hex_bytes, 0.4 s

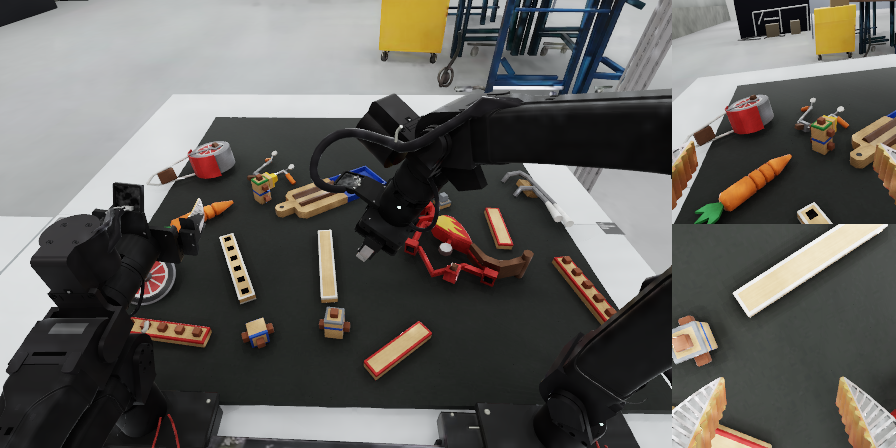R 54 401 421, -30 92 26, 49 -9 87, 55. L -271 348 449, 6 0 100, 99 11 -6, 90. Camera 566, -1 66 76, 100 1 0

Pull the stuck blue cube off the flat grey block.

9544DB9FD95252A4C8687800800800800800800000
